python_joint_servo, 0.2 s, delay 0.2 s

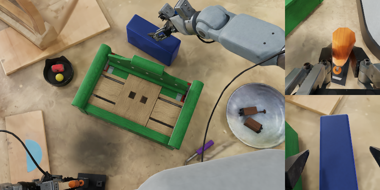R joints -2 56 -63 62 66 -18 -13, 654 -102 200, 47 47 -74, 71 -71 0, 92. L joints 46 -1 54 -98 -19 -36 26, 132 272 205, 0 -76 -65, -100 1 0, 22. Camera 109 56 1221, 26 -5 -96, -20 -98 0
right.servo_j([-0.038, 0.969, -1.093, 1.087, 1.155, -0.306, -0.221])
right.gripper.move(0.092)
left.servo_j([0.809, -0.025, 0.939, -1.715, -0.337, -0.621, 0.459])
left.gripper.move(0.022)

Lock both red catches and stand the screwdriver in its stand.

left.servo_j([0.808, -0.024, 0.937, -1.716, -0.335, -0.613, 0.459])
left.gripper.move(0.048)
